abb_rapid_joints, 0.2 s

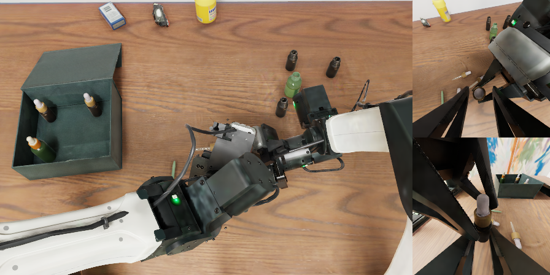R joints 16 112 47 -15 -75 -79, 245 -10 85, -22 94 -25, 97 22 -1, 22. L joints -61 81 42 -12 -30 -33, 242 -10 128, 70 -22 -68, -30 -95 0, 39. Camera 6 -4 711, 44 7 -90, 5 -100 -5
T_ROB_R: MoveAbsJ [15.8,111.8,47.4,-15.3,-75.3,-78.8], vmax, fine, tool0;
T_ROB_R: g_MoveTo 22.0;
T_ROB_L: MoveAbsJ [-60.7,81.3,41.9,-12.4,-30.4,-32.8], vmax, fine, tool0;
T_ROB_L: g_MoveTo 39.5;

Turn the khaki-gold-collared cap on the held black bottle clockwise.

T_ROB_R: MoveAbsJ [15.8,111.8,47.6,-15.5,-75.5,-78.6], vmax, fine, tool0;
T_ROB_R: g_MoveTo 10.3;
T_ROB_L: MoveAbsJ [-60.9,81.2,42.2,-12.5,-31.5,-32.7], vmax, fine, tool0;
T_ROB_L: g_MoveTo 38.4;
